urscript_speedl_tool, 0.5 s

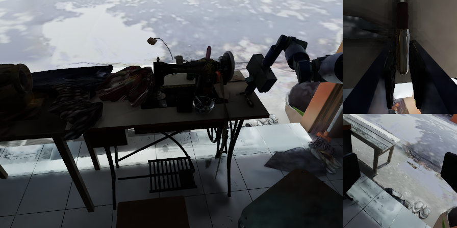R 746 534 1013, -52 36 77, 73 -29 62, 86. L 381 642 925, -12 95 29, -23 -31 92, 12. Camera 659, 0 65 76, 100 0 0

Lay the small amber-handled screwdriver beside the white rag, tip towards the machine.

speedl(in_tool([0.000, 0.000, 0.000, 0.00, 0.00, 0.00]), a=5) # right
rq_move(0) # right
speedl(in_tool([0.000, 0.001, 0.000, 0.00, 0.00, 0.00]), a=5) # left
rq_move(255) # left
